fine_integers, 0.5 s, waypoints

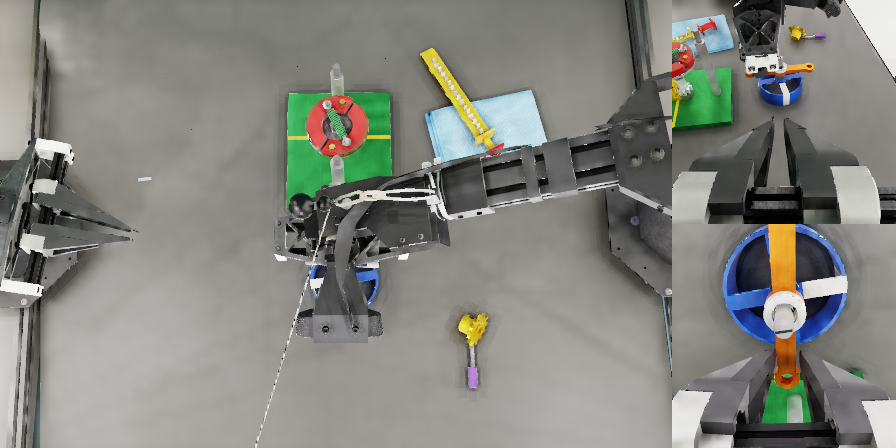R -36 -6 64, 0 -1 -100, 1 100 -1, 14. L -39 225 212, -14 -92 -36, -99 15 1, 5. Camera -152 -14 805, 20 2 -98, -1 -100 -3
-3573,-572,6411,-147,-31373,172,1362,-3894,22475,21219,13488,-15548,9170,488

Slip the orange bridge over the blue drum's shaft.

-3686,-574,5188,-76,-31385,198,0,-3893,22479,21206,13495,-15559,9165,430
